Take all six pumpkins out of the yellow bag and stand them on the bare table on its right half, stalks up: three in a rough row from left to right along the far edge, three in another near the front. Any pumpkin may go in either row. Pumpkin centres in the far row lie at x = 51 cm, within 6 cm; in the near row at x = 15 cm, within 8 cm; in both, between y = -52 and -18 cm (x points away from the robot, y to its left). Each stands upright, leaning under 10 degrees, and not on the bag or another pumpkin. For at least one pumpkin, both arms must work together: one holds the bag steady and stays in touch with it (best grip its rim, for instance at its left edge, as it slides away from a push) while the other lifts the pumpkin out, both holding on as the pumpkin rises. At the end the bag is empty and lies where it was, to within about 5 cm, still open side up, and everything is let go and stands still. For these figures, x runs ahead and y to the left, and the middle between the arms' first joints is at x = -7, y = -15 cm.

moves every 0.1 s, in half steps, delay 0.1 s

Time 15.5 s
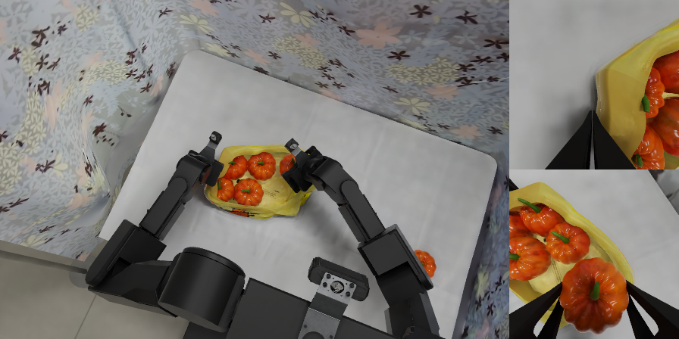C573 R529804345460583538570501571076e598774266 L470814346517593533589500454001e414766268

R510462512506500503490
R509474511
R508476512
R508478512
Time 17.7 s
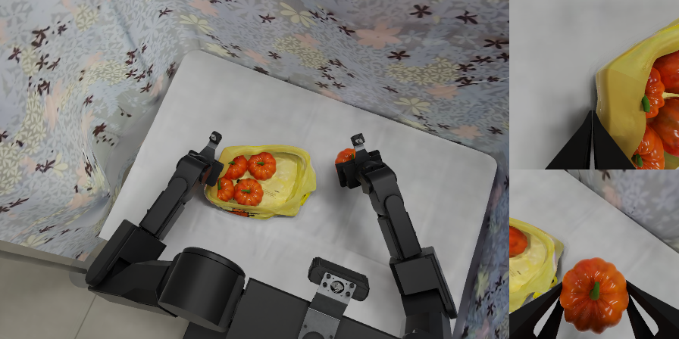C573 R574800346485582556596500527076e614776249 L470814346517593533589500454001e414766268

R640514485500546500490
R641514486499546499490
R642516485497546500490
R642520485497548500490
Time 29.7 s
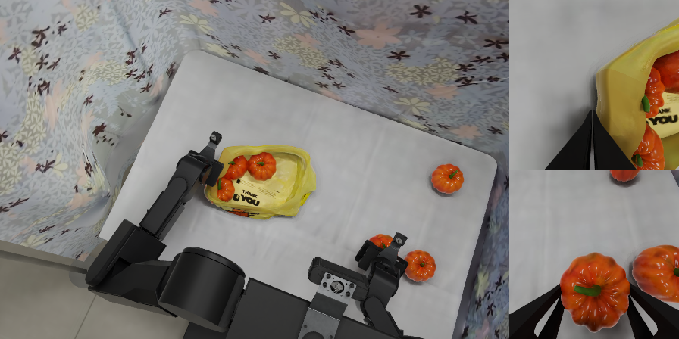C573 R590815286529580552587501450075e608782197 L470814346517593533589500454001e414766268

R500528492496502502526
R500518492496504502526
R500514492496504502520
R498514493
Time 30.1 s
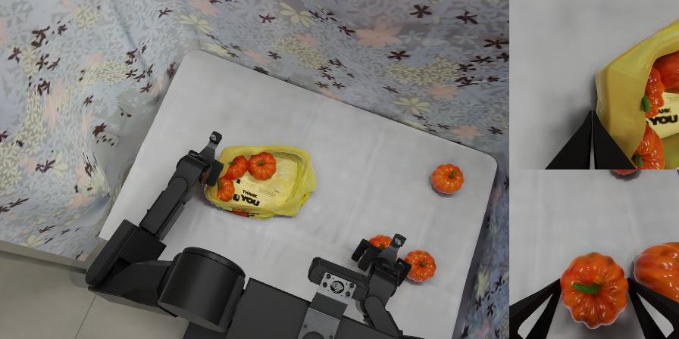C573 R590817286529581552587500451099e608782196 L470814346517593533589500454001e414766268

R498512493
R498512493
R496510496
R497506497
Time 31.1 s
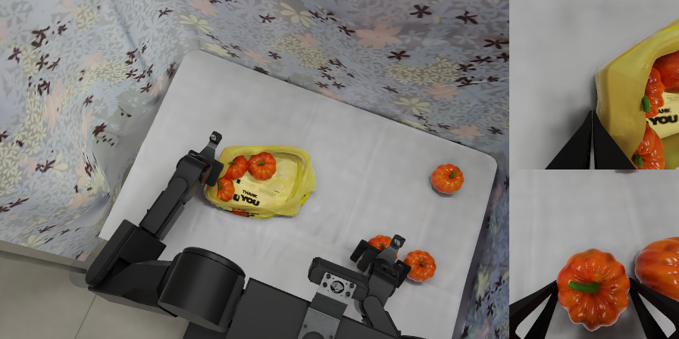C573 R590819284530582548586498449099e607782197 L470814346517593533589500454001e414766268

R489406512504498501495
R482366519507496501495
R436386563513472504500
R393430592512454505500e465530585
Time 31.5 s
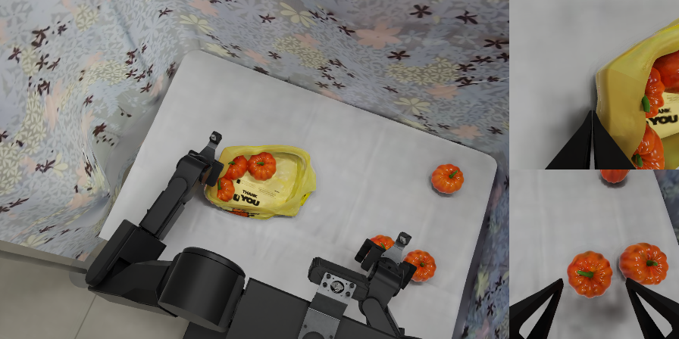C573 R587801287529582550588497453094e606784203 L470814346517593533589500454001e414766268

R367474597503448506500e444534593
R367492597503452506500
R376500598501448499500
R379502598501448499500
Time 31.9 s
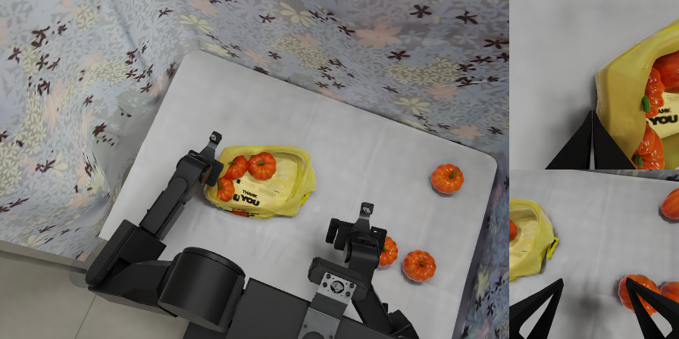C573 R561798306506582557599501488094e598788222 L470814346517593533589500454001e414766268

R376500598501450499500e462498612
R376502595500450497500e456492612
R374504596500450500500
R381504597503450497500
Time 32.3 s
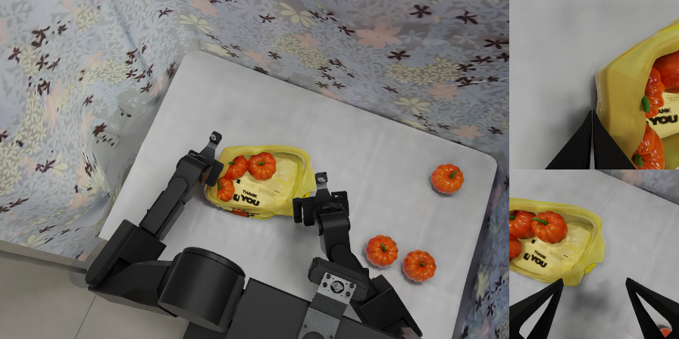C573 R535797324484581556597502525094e591786244 L470814346517593533589500454001e414766268

R390506592501454496500
R393506586500456494500
R412508571500464494500
R430508561498472496500
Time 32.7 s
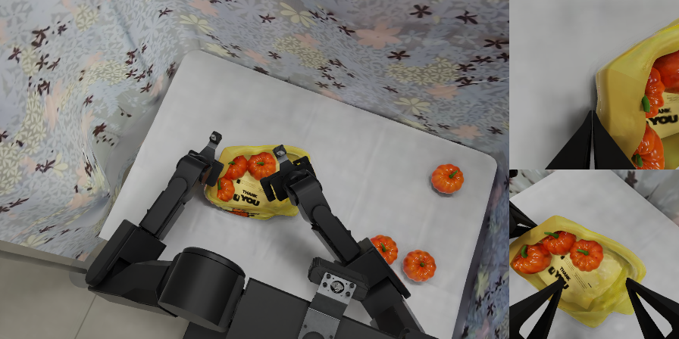C573 R513797341468581550584501554094e585779264 L470814346517593533589500454001e414766268

R455512537498480496500e491456565
R471508528500486494500e501462552
R492504514501492493500
R497502506
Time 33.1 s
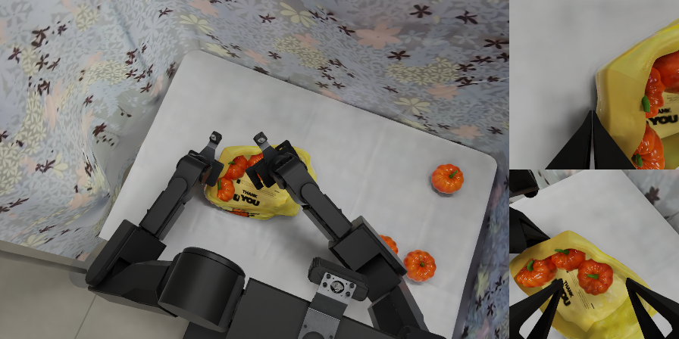C573 R507798347464582546579500561094e582774274 L470814346517593533589500454001e414766268

R496500499
R496500499
R496500499
R497498500
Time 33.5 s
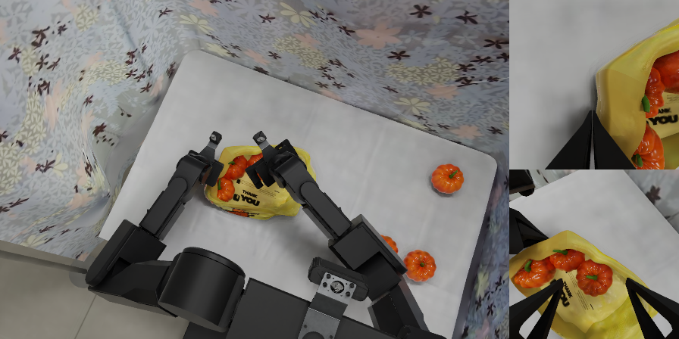C573 R506799347464582545579500562094e582773274 L470814346517593533589500454001e414766268

R499496501
R499496501
hold
hold
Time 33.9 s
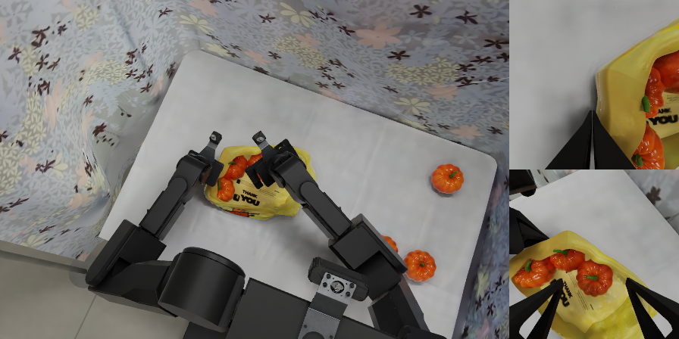C573 R506799347464582545578500562094e582773275 L470814346517593533589500454001e414766268

hold
R500520503
R500540503500498500500
R504572498
R507590498496498499500
R510588495494500497500e503502497
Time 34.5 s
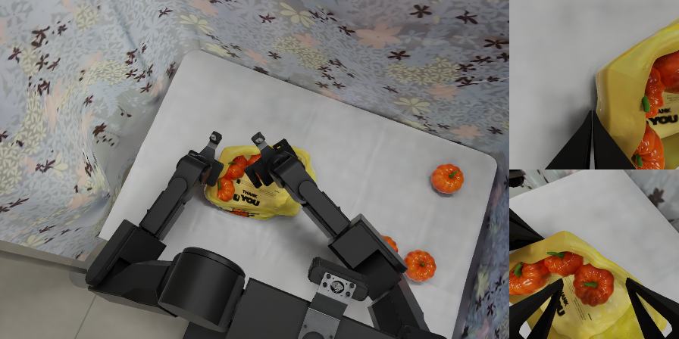C573 R505806350462579548577498564094e582773275 L470814346517593533589500454001e414766268

R511584488493502496500
R511560491496500496500
R514542494496502496500
R512528492497502497471
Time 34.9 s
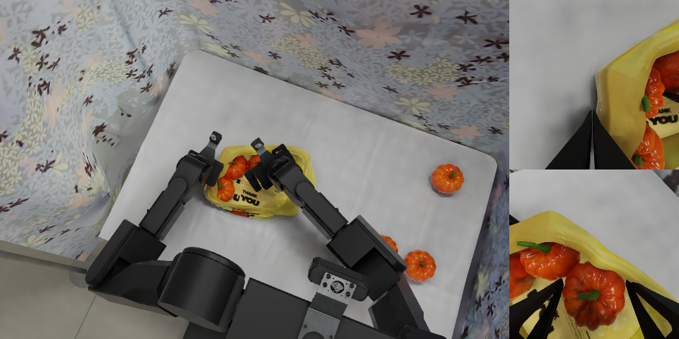C573 R506816349463581546577499564094e582773275 L470814346517593533589500454001e414766268

R507518490497502497471
R507516490497502497483
R505514491499500499491
R505514491497500500491
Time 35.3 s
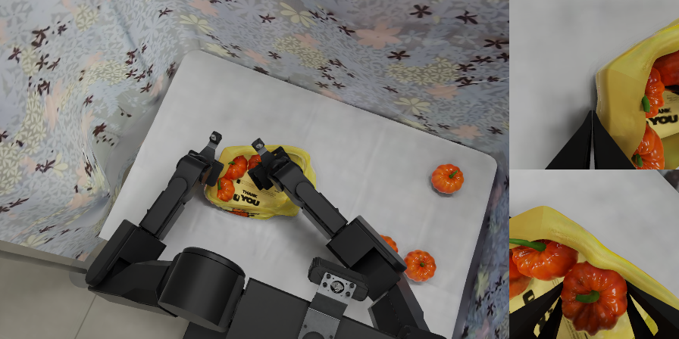C573 R506816349463581546577499564076e582773274 L470814346517593533589500454001e414766268

R505516491496502499491
R509502484
R513490474
R522454474
R536424482e551492495
R528408496507500504490e548484507
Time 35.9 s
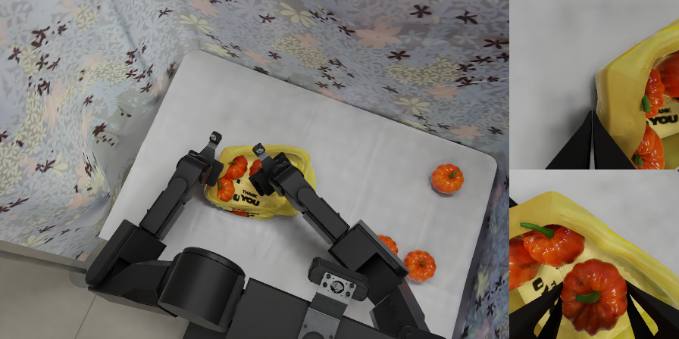C573 R509813342465584541578502562076e584774272 L470814346517593533589500454001e414766268

R520408505511496502490
R512430508509498502490
R512450508506500503490
R513472507
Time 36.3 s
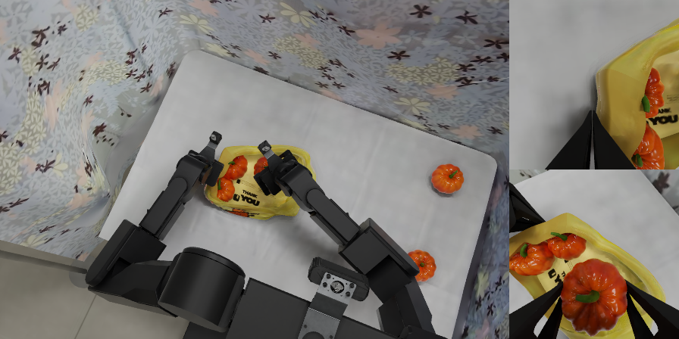C573 R510802341464583543577501564076e589773273 L470814346517593533589500454001e414766268

R515480511
R515484514
R513484512
R513484512
R513484512
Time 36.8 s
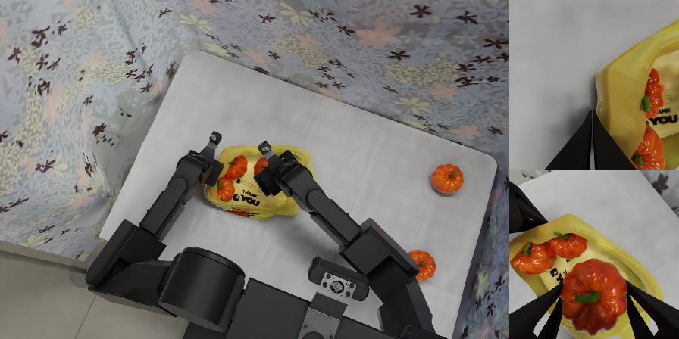C573 R510801341463582543577500564076e589772273 L470814346517593533589500454001e414766268

R510486510
R506492505
R501496501
hold
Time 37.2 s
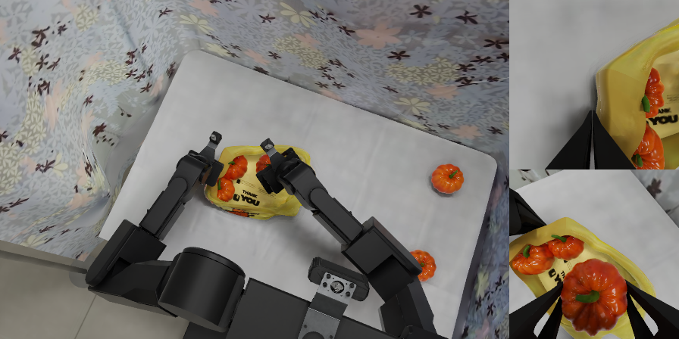C573 R512800342463582544577500564076e591772273 L470814346517593533589500454001e414766268

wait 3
R523502502500508500490 L500500500500500500515
R543502504500518500490 L500500500500500500515
R589508504500536500490 L500492500500500500512
R618510502500550500490 L500484500
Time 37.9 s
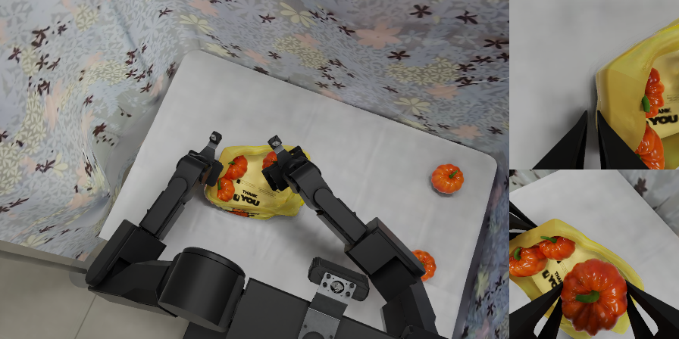C573 R521798346471581551586499552076e594773270 L470814346517593533589500454014e414766268

R637518496497556500490 L500468500
R639516497497558503490 L501454501
R640510502500560503490 L503446500501514501540
R642512500499560501490 L504446498500526503540e459444536
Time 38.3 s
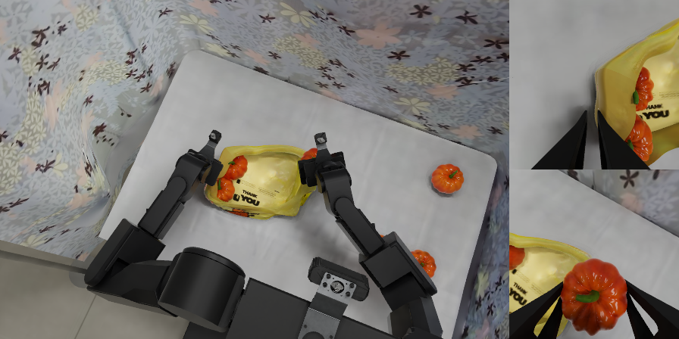C573 R551800347494581559599499510076e601776261 L470809345518594530587499452028e411763269

R640516499499558501490 L505452491499536507540e451430547
R644516503499560501490 L512460481498546511540
R649522501497562500490 L526472469495548509530
R650528500494562497490 L527484465493548507514
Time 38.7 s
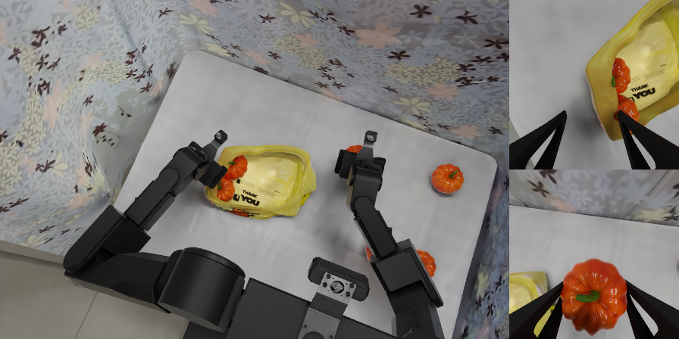C573 R580799349518580558595502468076e605777257 L472801341521595522570501429088e404752276

R650530500493560499490 L525488464495546509500e479444549
R646532501494560500490 L521490465495546509500e484442553
R625542506496540499490e499498504 L520490467495544509500
R594562505496520499490 L520492475496534507500
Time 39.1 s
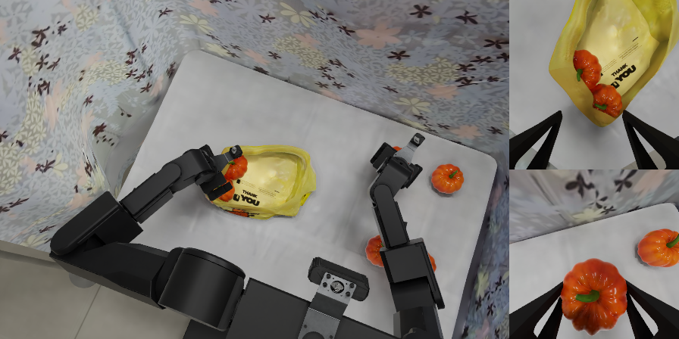C573 R609803350538580547577501436076e606777256 L476800334520597511544501410089e402744284

R545584493493510502490 L518494478497524503500
R514586491492504500490 L511494485499516501500e495470528
R487574491493500505490 L503496494499508501500e494466527
R477560490493500505490 L499494499500506503500
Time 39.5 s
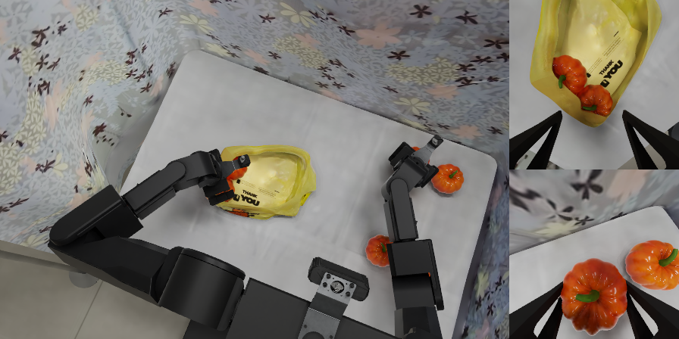C573 R618814350541580544573500432076e606777256 L478800330519598506533500406089e402741287

R477538492494498503526 L503496500
R480524495496498504526 L504498498
R480520495496498504519 L504498498
R483518495 L504498498
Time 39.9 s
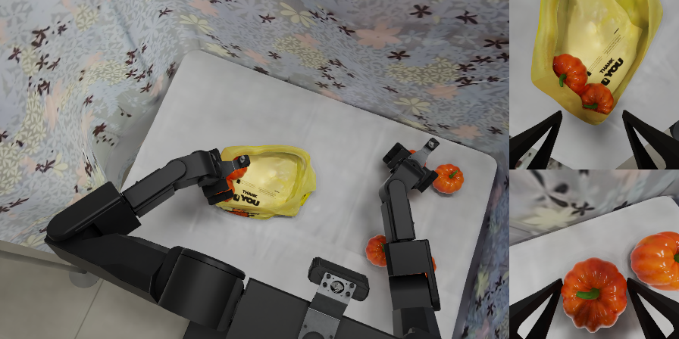C573 R617816350540580544574500432099e605778255 L478800331519598506533500406089e401739289

R483518495
R483518495
R483516495
R487512496
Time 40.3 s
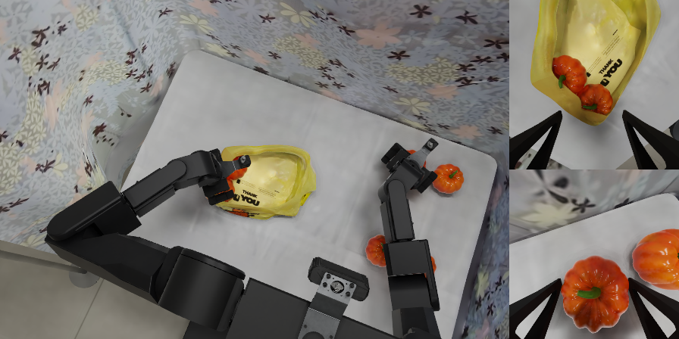C573 R616818349539581543574500433099e604778255 L479799330520598506532500405089e402739289

R496504499
hold
hold
R503482497 L499508499
R505464494 L499518499
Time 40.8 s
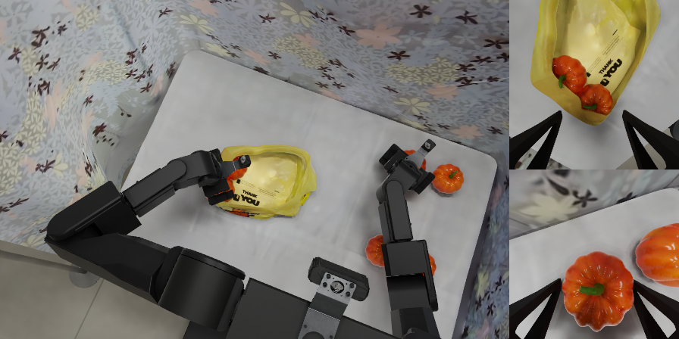C573 R615819349538583541574500433099e604778255 L479799330520598507532500405089e402739289

R513414498 L496540496499496501500
R517376502505500494500 L494558495
R555378482508508494500 L495568493497496503500e511524497
R584388466510516495500 L497572486494496503500e513528495
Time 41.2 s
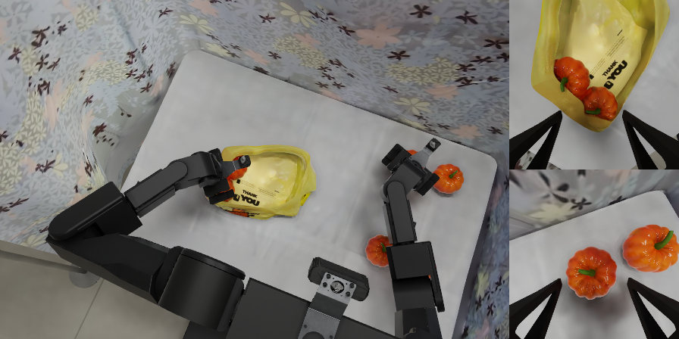C573 R616804345538584539572500431099e610776254 L479805332521597509533502405089e402741289

R605434436505520494500 L495562487494498503500
R609460432504520496500 L497552494
R589480436501518499500 L495546493
R574484443501514499500 L497542492
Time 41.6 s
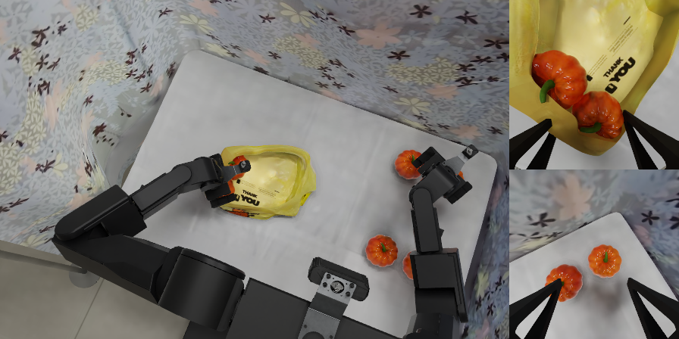C573 R635796334544583534562499422099e620773248 L479813332520598509533502406089e404744289

R550484464503510500500 L498534490
R539484473504508498500 L498528490
R521488486 L497520492497498500475
R514490491 L497518492497498500475
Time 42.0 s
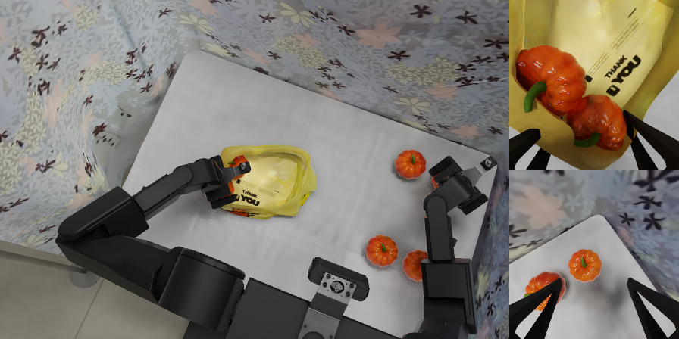C573 R640795329545583532558500419099e623772243 L479816332520598508533501406079e405746289

R511490494 L497516489499498501487
R513488495 L497514489497498503490
R510492495 L498514487497500503490
R506496497 L500514489497500500490
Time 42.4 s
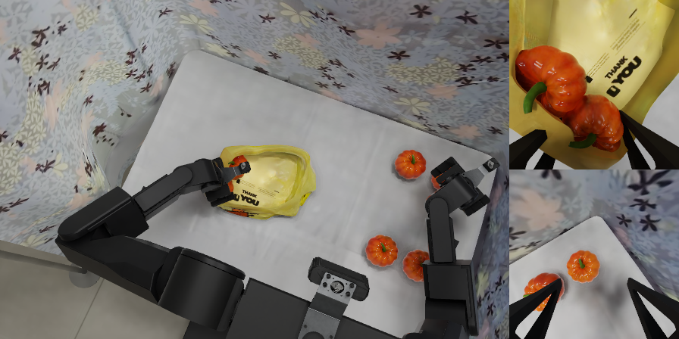C573 R642794328546583533558500418099e624772242 L479816332520598509533502406076e405746289

L515508484
L529500478
Re513488501 L553466470
Re516486501 L565436468
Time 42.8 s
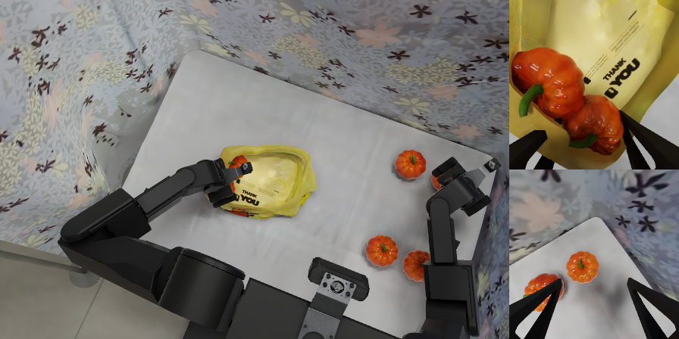C573 R641795328545583533557502418099e624772242 L481816329516598507536501407076e406748288

R503496503 L560414479501504493490
R495498506 L547410497504504493490
R492498506 L524432503506502497490e497472530
R495498506 L516450509507502495490e494466533
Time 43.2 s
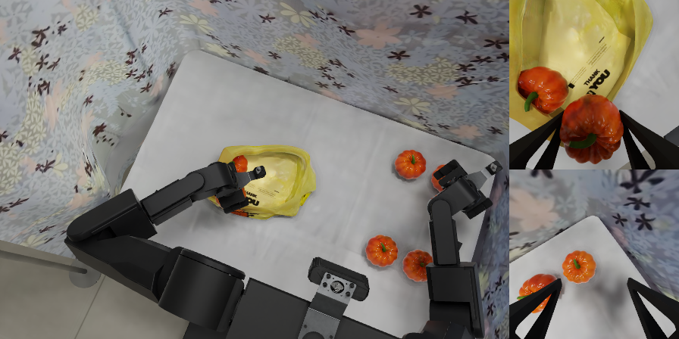C573 R642795327546583532557500418099e626771242 L490803325519598506536498407076e408749290

R496498504e512488505 L503474503
R499498504e513488504 L499488504
R503498500 L500492503
R508498497 L502490504
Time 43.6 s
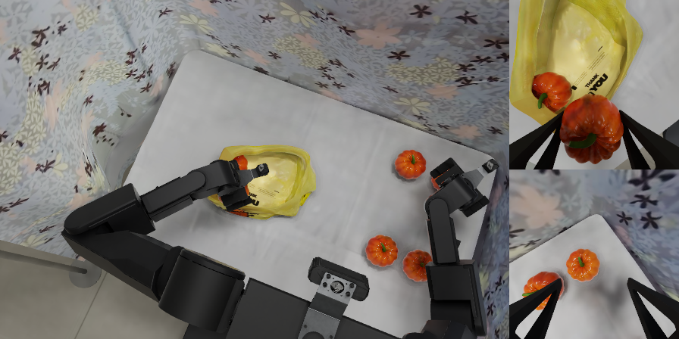C573 R641795328545583532558500419099e626770242 L490800325519598506534499406076e407746293

R506500497 L502492504
R503500497 L500492506
L497496503
hold
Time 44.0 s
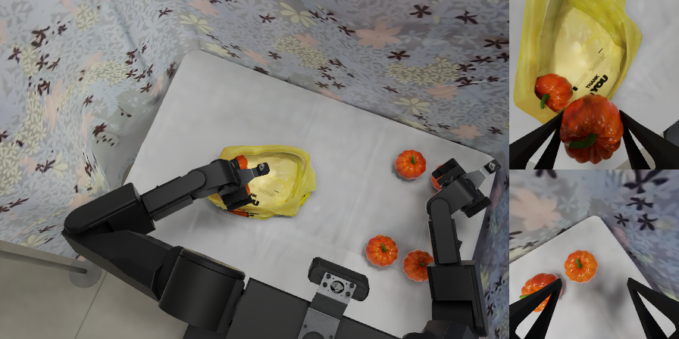C573 R642795327546583532557500418099e627769242 L490799325520598507534500406076e407746293

hold
hold
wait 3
L518500492
L536502484
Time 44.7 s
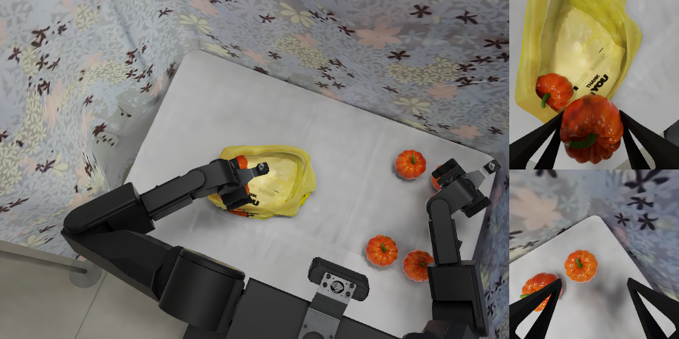C573 R642795327546583532558500418099e627769242 L490799325518598507535500406076e409748294

L582504470
L623508453e588578540
L652508439497506492490e615584549
L643506439500510497490
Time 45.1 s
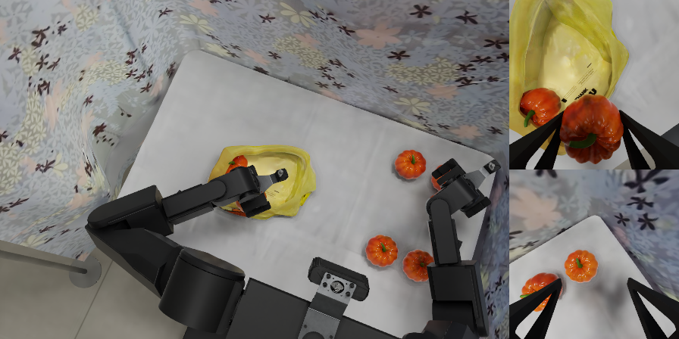C573 R642795327546583532558500418099e627769242 L507801319516598507535501406076e423758300

L650506437498506493490
L649510436498504496490e651514596
L639510446503506500490e661492603
L640512449504508501490
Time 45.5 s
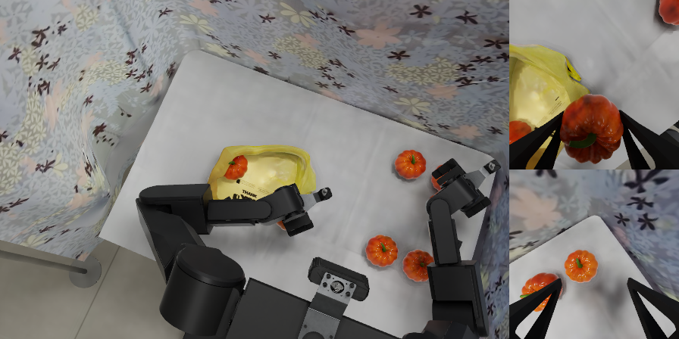C573 R642795327546583532558500418099e627769242 L535801307519598506535499406076e450765313

L639518444501506501490
L636522444e662510513
L606542462
L581560474
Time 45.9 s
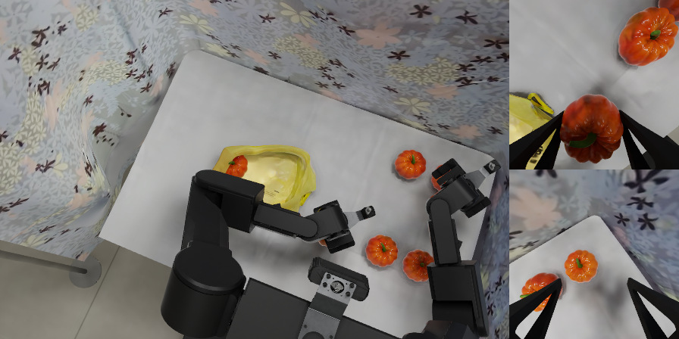C573 R642795327546583532558500418099e627769242 L561804297521598506532499405076e477766320

L539572487e545508490
L511578491e521504495
L495560493500502506490
L500536503
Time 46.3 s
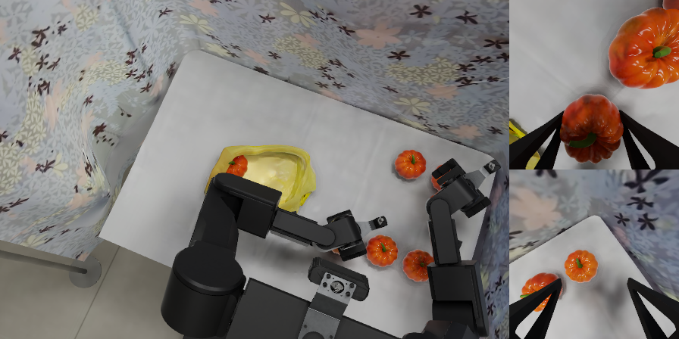C573 R642795327546583532558500418099e627769242 L566816295520598506532500405076e485767319

L500522500500498503525
L500518503500496503525e509498502
L499516499500498503518e509498502
L500510494
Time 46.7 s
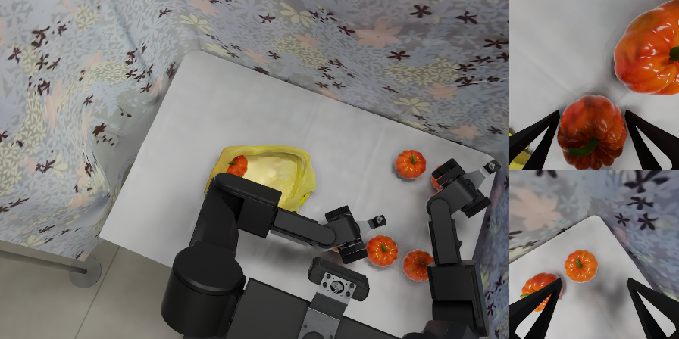C573 R642795327546583532558500418099e627769242 L565819295520598506532499405099e485767319

L506500503
L506500503
L504502504
L503500503
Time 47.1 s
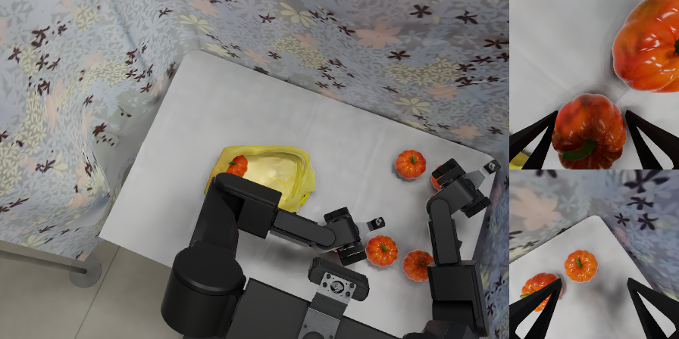C573 R642795327546583532558500418099e627769242 L565819295519598506532500405099e485767319

hold
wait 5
L501480499
L501462499
L500418503500502497495
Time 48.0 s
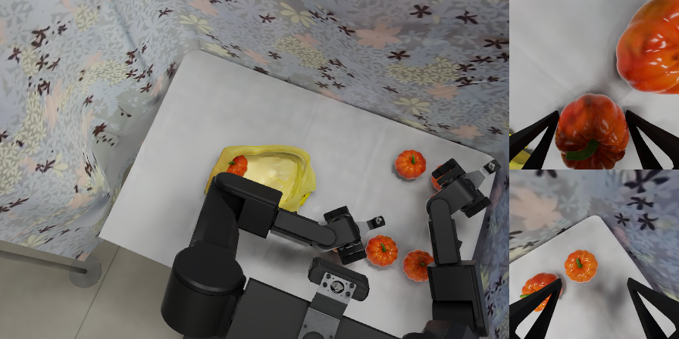C573 R642795327546583532558500418099e627769242 L565817296517598507533501406099e486764321

L497384500498502496495e522432556
L462396530501520493500e463410575
L414432554503540497500
L363484580500536503500
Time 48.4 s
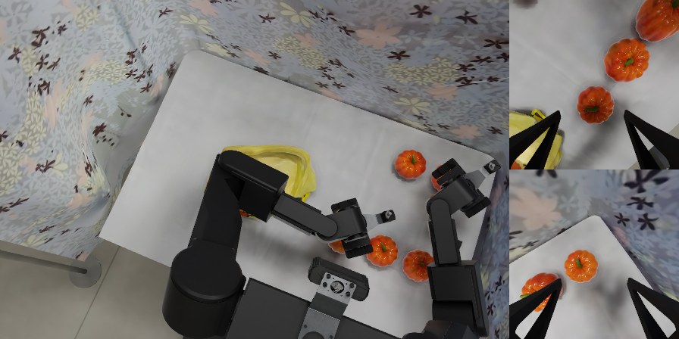C573 R642795327546583532558500418099e627769242 L561797300523597504517500401094e480751330

L355504589499534504500
L369498589501536501500e344394522
L378490591501536499500e362392508
L366502589502536504500
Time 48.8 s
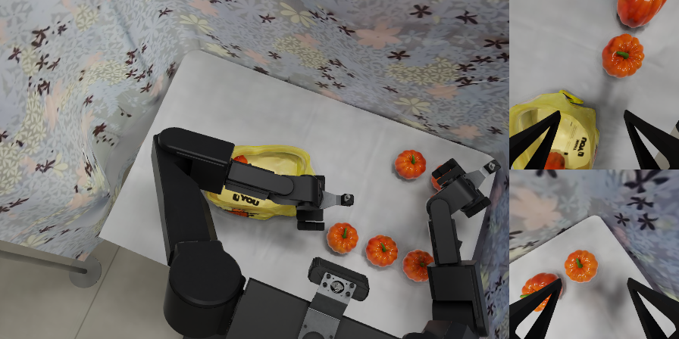C573 R642795327546583532558500418099e627769242 L536796315524597496484500401094e451734335

L361514592500530506500
L361512595502530507500
L364508600503530506500
L373508593502528504500
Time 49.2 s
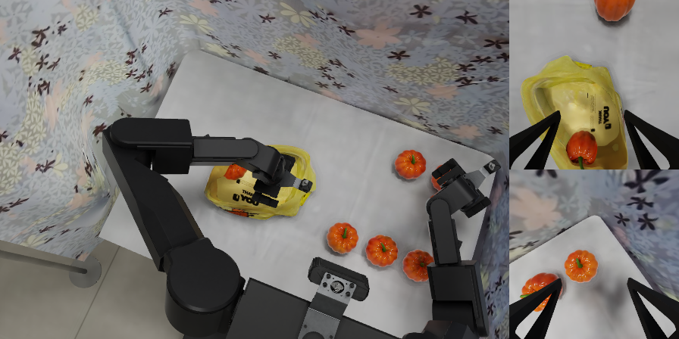C573 R642795327546583532558500418099e627769242 L512797329522597489455500411094e433719333

L380508588503524506500e449474472
L402506570502518504500e462488476
L426500560500510500500
L442508531497508503500
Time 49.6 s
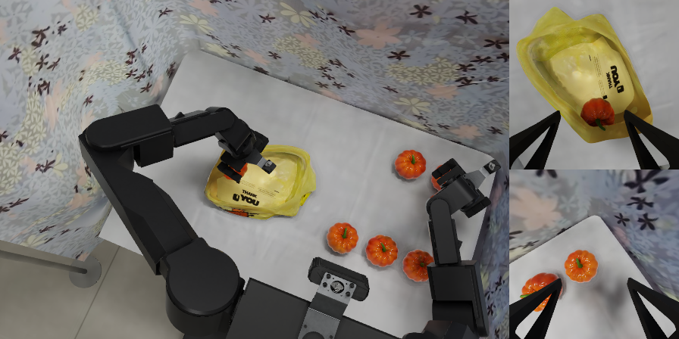C573 R642795327546583532558500418099e627769242 L494798344519597487438501422094e426713329

L458504521499502501500
L478500512
L483502503
L486502498
